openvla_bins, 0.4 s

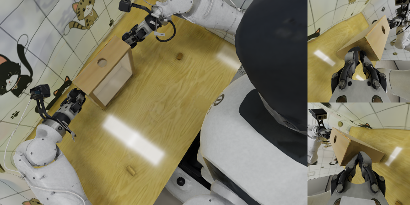R -103 -215 854, -79 52 33, -1 -55 84, 0. L -253 -31 810, 32 -70 64, 77 -20 -61, 0. Camera 1023, 0 -23 -97

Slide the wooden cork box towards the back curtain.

113 114 131 129 126 122 0 119 118 130 128 126 122 0
